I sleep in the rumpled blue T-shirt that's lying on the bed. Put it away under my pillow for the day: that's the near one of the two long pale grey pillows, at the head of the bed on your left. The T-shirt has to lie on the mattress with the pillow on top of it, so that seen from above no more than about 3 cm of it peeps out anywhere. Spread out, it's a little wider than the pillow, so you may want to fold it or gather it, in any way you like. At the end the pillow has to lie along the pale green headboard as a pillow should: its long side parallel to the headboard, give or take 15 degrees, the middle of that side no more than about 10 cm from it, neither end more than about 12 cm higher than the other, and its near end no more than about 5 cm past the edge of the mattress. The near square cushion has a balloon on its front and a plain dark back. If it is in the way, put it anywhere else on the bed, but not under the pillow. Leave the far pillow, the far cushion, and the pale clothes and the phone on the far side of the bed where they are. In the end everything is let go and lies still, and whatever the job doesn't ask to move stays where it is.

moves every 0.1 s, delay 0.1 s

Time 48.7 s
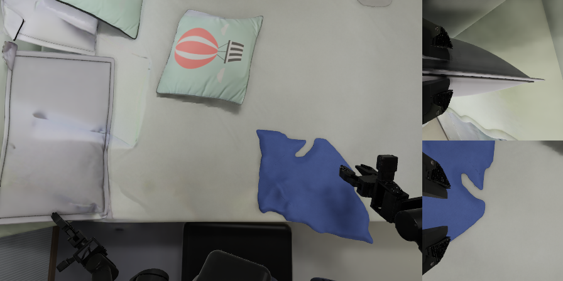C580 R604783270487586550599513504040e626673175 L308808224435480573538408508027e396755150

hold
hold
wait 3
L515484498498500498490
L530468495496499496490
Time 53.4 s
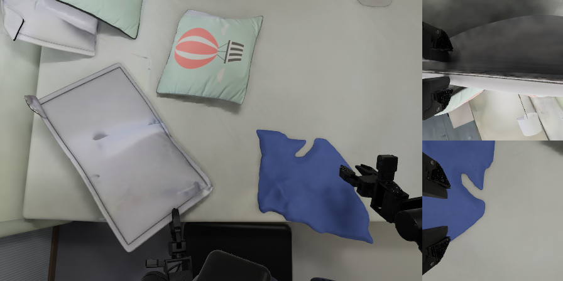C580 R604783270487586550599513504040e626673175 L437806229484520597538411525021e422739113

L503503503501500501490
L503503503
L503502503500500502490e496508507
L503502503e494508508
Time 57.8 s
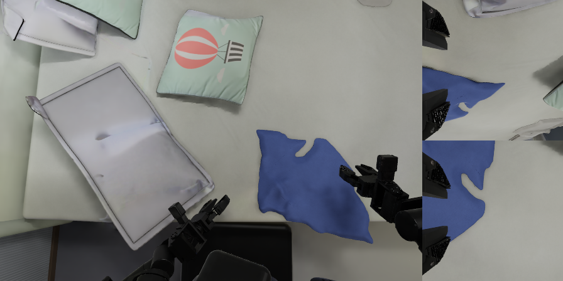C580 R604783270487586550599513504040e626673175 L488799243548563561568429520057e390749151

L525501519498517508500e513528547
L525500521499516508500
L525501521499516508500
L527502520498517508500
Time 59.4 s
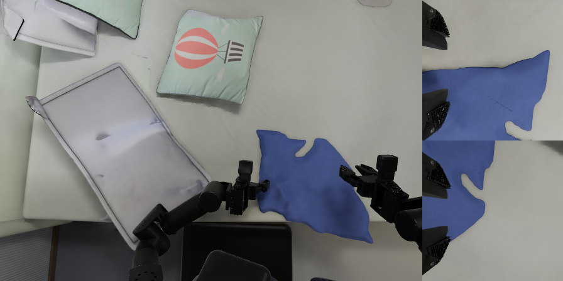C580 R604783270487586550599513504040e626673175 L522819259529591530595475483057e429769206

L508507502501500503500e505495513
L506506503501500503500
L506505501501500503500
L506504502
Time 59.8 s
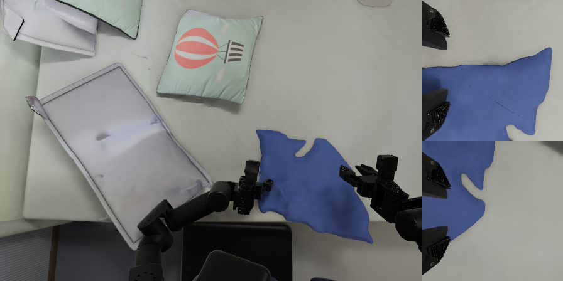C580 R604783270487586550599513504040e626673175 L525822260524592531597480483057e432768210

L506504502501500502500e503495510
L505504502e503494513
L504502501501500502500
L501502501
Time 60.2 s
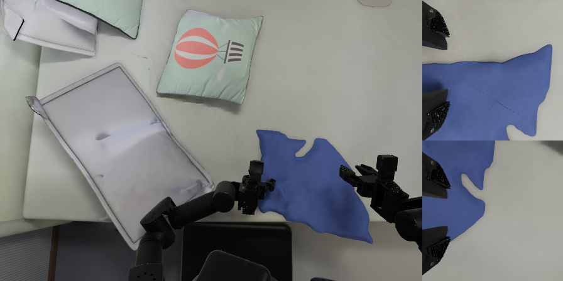C580 R604783270487586550599513504040e626673175 L527824261521592532597483483057e434767212

hold
hold
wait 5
L501502500
L500505500
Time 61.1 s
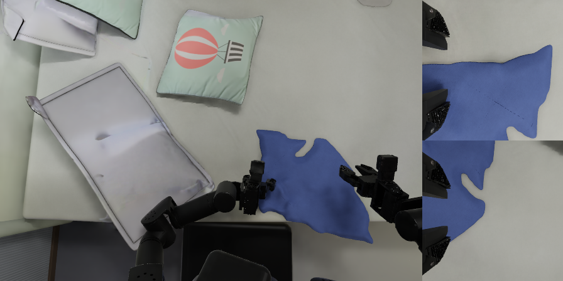C580 R604783270487586550599513504040e626673175 L527824261521592533597484483057e435767213

L500506499
L500507499e496496505
L499507499e495495507
L498507501
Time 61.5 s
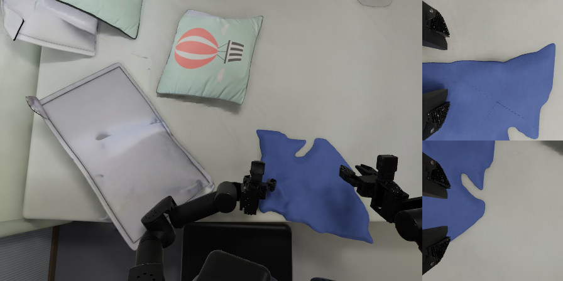C580 R604783270487586550599513504040e626673175 L528826261521592533597484483057e434767214

L498507500
L499507499
L499507500
L499507499e497497504
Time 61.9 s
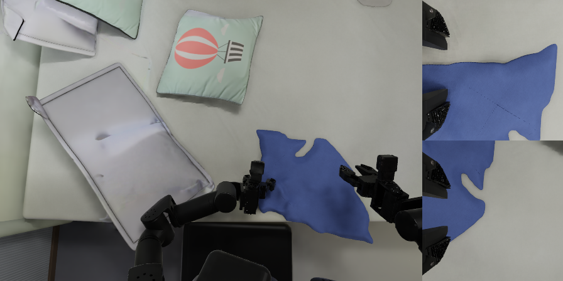C580 R604783270487586550599513504040e626673175 L527829261521592533597484483057e434766215

L499507499e496496505
L498507500
L498507500
L499507500
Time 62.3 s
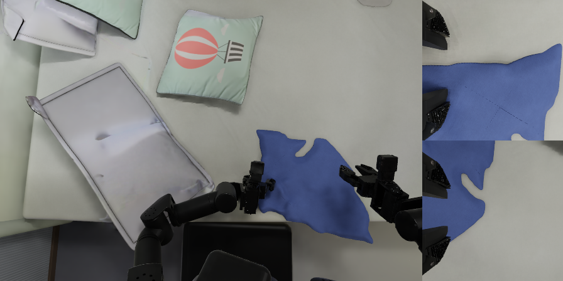C580 R604783270487586550599513504040e626673175 L528831261521592533597484483057e433765216

L499507500499500500500
L499507499
L499507499
L500500500
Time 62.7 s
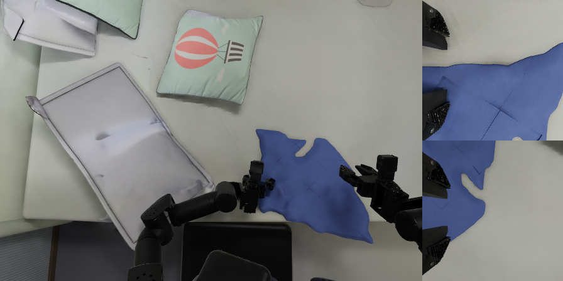C580 R604783270487586550599513504040e626673175 L528833261521592533597484483058e434765216

L500500500
hold
hold
hold
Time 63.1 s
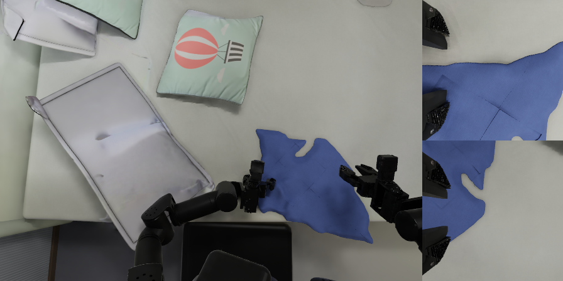C580 R604783270487586550599513504040e626673175 L528833262521592532597484483059e434765216

hold
L499501500500500500460
L499501500501500500460
L499502499500500500460
L497504498500500501463
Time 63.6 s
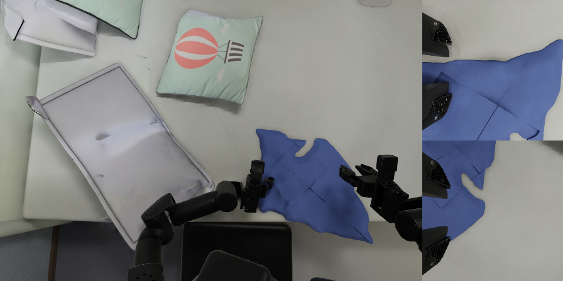C580 R604783270487586550599513504040e626673175 L529832262523592533597482483031e434765216

L495506499500500501475
L495506498499500501480
L495506497499500501480
L496506497499500501480
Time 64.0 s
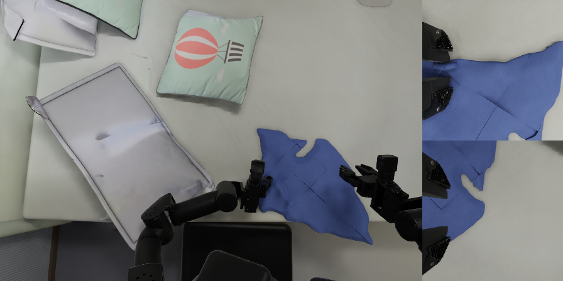C580 R604783270487586550599513504040e626673175 L529832262523592533597482483021e434765216

L496506497
L495505497
L495503496
L495503496
L500500500500500500490
L500500500
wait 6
R500500500501500500517 L500500500500500500538
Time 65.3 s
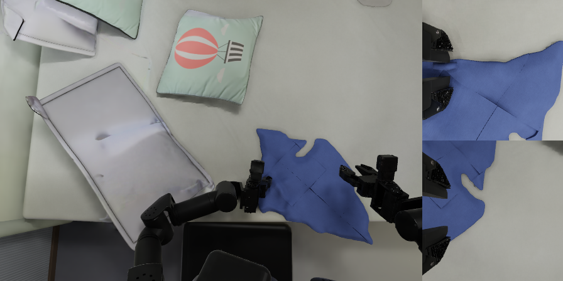C580 R604783270487586550599513504040e626673175 L529831262523592533597482483020e434765216

R500500500501500500517 L500500500500500500538
R500501500500500500514 L500500500500500500533
R500500501500500500506 L500500500500500500516
L500500500500500500505
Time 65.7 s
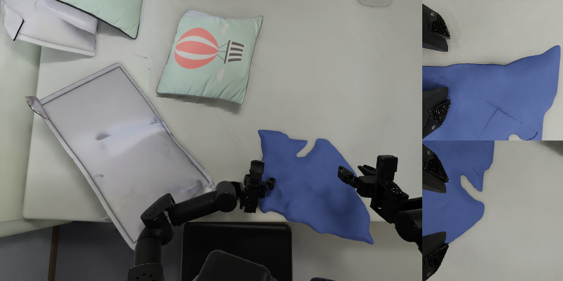C580 R604783270487585550599513504057e626673175 L529832262523592533597482483055e433765216

hold
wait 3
R509507499497493498500 L499485500
R517513499494486496500 L498470500
R522514500493484495500 L495462503
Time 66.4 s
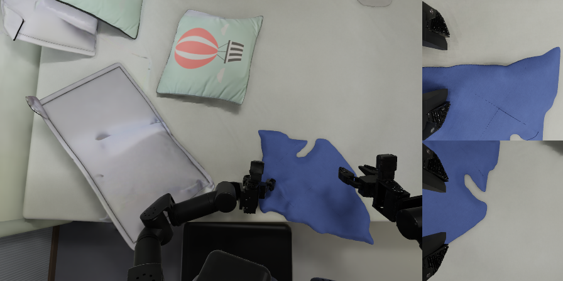C580 R606785269485587546599511511058e627674177 L528829261522592532597483483057e432765216

R522513501493484495500 L491463504501500498500
R522513501493484495500 L483469504501500497500
R522513501493484496500 L476473504501500496500
R521514501493485496500 L470478505502499496500e463488499
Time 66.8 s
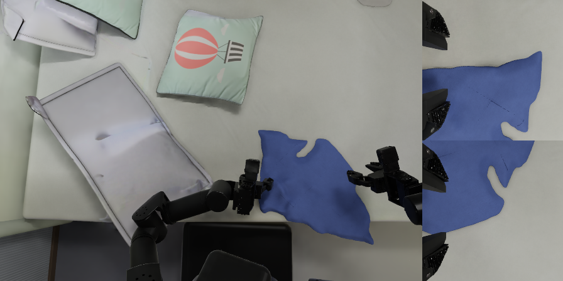C580 R615791269481593532593507535058e628680183 L523815262525591533596480482057e426762217

R521514500494485495500 L469480505502500495500e460486497
R519516500493484495500 L468481504501500495500
R519517500492484495500 L468480504501500495500
R516523505491485495500 L469481503501500495500
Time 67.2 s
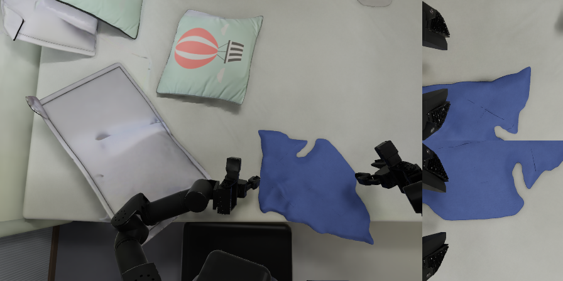C580 R623797268481597518583506556058e627683193 L510807263531589534595474482057e410757215

R515529507490486494500 L469481504502500495500
R502532511492493495500 L473484503502499496500
R492532514494501496500 L477487502501499497500
R487529515495502497500 L481488501500500497500
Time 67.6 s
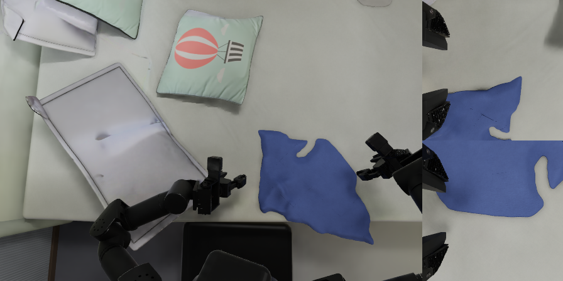C580 R626808272486599504575508566058e620686210 L498801264537586536593468482057e397751211

R493518510496501497500 L487492502
R494514508497503498500 L490493502501500499500
R492513509498504498500 L491493500501500498500
R491512509499503498500 L490493502
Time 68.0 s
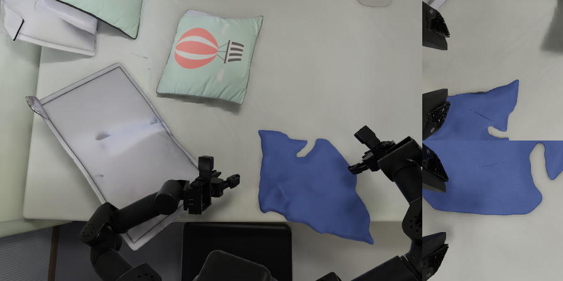C580 R622816276489599500578509562058e614691221 L493797265539585536592466482057e392747208

R493509507499502499500 L493495501500500498500
R495507505499502499500 L495495501
R495506504 L495496500
R495505504499502499500 L497496500
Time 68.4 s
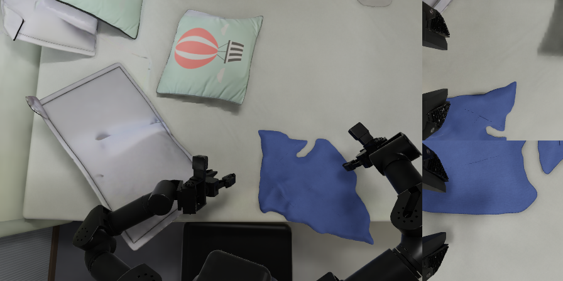C580 R620820279491600499580508559058e610694225 L490796265540584536592464482057e388744206

R496505504 L497497500
R496505505 L497497501500500499500
R496505504500502500500 L497497501
R496503504 L497497500
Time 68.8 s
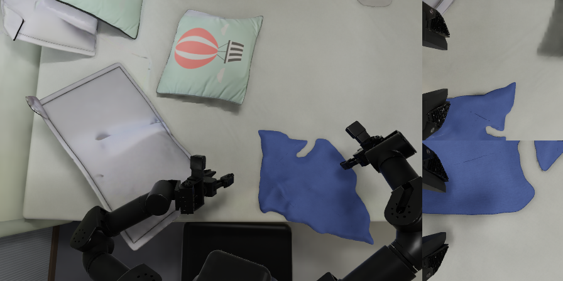C580 R618822280491600498581508557058e608696227 L488795265540584536591464482057e387743206

R498501502 L499498500
hold
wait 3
R499502501
R500505501
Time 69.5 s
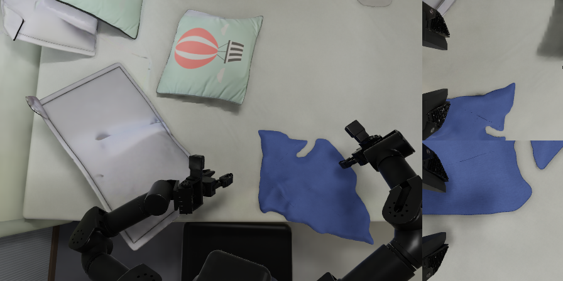C580 R617823281491600498582508556058e608697228 L488794265541584536591464482057e386742205

R501506501
R500506501499499500500
R499506501
R500506501
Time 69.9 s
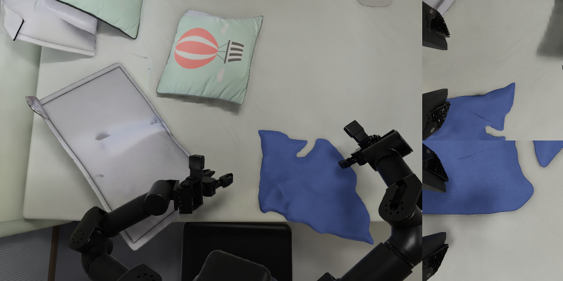C580 R618825281491600497582509557058e607699229 L488794265541584536591464482057e386742205

R501506500
R500506501
R499506501
R500506501
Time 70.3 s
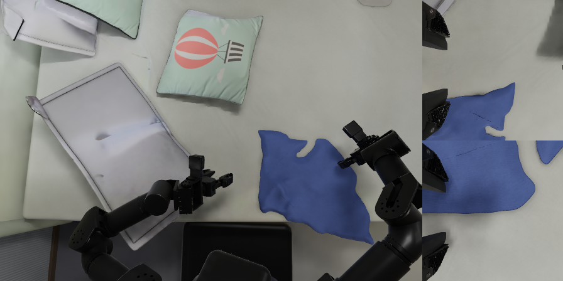C580 R618828281492600497582509557058e606701230 L488794265541584536591464482057e386742205

R500506501
R500506501
R500507501
R500507501
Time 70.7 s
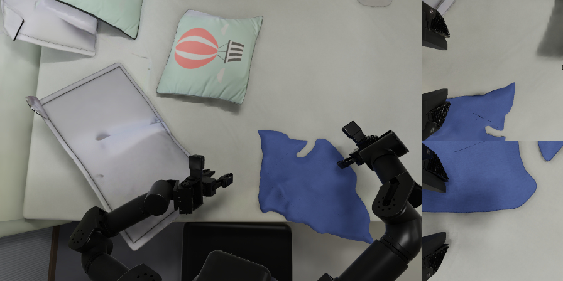C580 R618830281492600497582509557058e605703231 L488794265541584536591464482057e386742205

R499506500
R499506501
R500506501
R500506501
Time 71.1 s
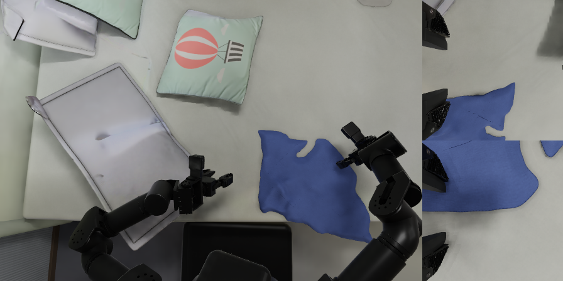C580 R618833281492600497582509557058e604705231 L488794265541584536591464482057e386742205

R500506501
R500500500
R500500500
hold
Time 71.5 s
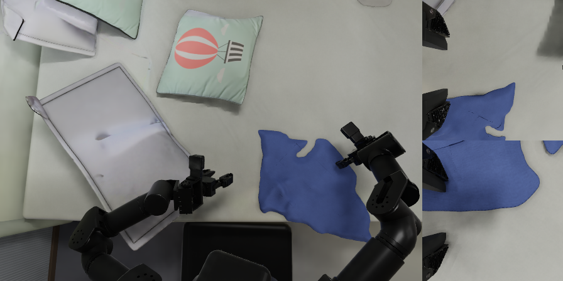C580 R618834281491600497582509557058e604707232 L488794265541584536591463482057e386742205

hold
hold
hold
R500500500500500500460
R500500500500500500460
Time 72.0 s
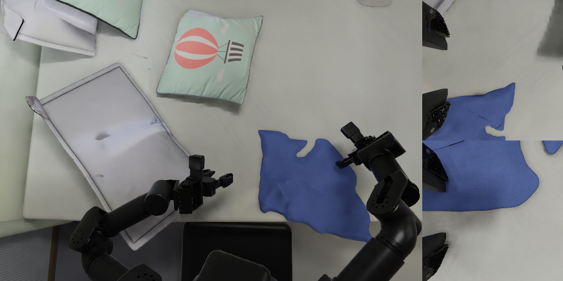C580 R618834281491600497582509557056e604707232 L488794265541584536591463482057e386742205

R501501501500500499460
R505501501501500498461
R507503500501499498472
R507503498501499497482e498507501
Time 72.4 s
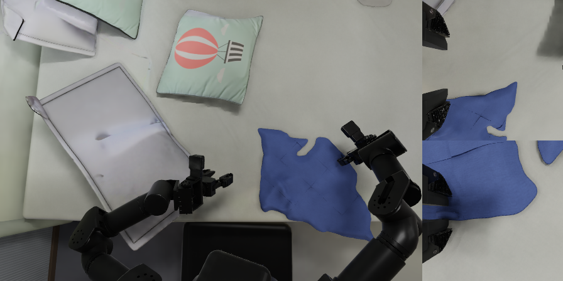C580 R617832282489599497582511556014e604705232 L488794265541584536591463482057e386742205

R503503495500499498492
R502503496500500499492e498507501
R502503496499500499492e498508501
R502503495e498508501
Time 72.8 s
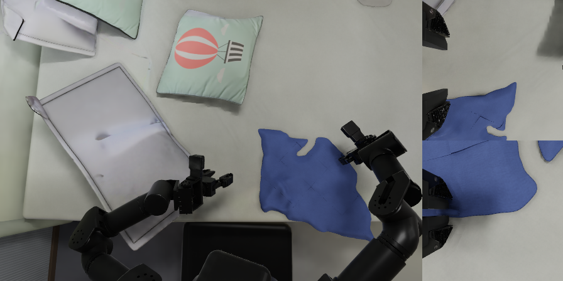C580 R617832282491600497582509557009e604705231 L488794265541584536591463482057e386742205

R502501496e498508501
R503499496e498508501
R503498496e497508502
R500500500
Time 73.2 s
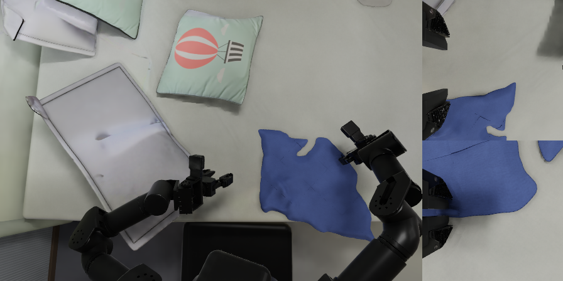C580 R617832282491600497582509557009e604705231 L488794265541584536591463482057e386742205

R500500500
hold
hold
hold
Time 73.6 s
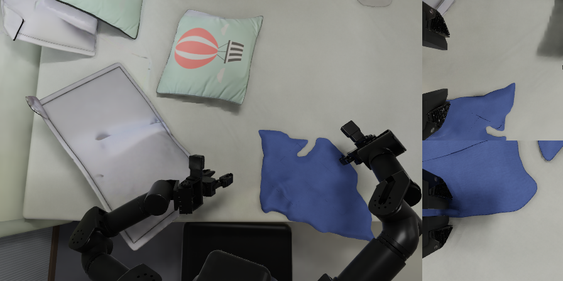C580 R618832282492600497582509557009e604705231 L488794265541584536591463482057e386742205

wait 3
R515496502502502497492
R529492504504504494492
R538489504505505492492
R525492503504503495492
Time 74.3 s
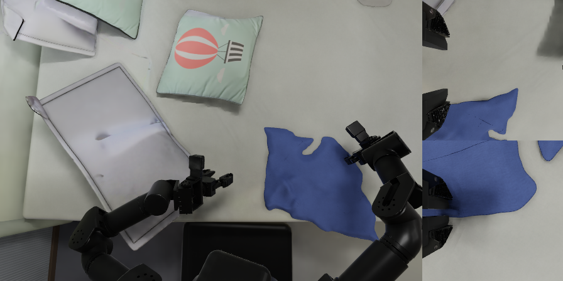C580 R625830282497600500584502554009e606704230 L488794265541584536591463482057e386742205

R524492504504503495492
R530491505504503493492
R537489506505504492492
R526492504503503494492
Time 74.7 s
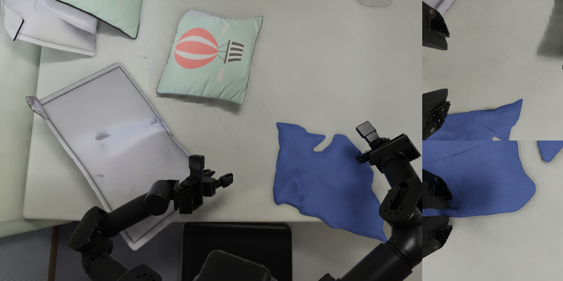C580 R636827284506600506586492550009e609702228 L488794265541584536591463482057e386742205

R526492505503503494492
R531490508505503492492
R537488508506504491492
R525491505504503494492
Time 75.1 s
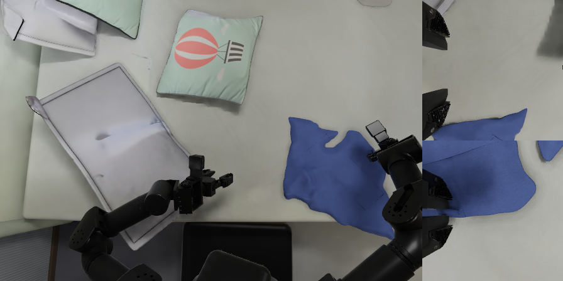C580 R648824285517598511587480546009e610701226 L488794265541584536591463482057e386742205

R525491507504502493492
R531489511505502491492
R537487511505502489492
R525492506503502493492
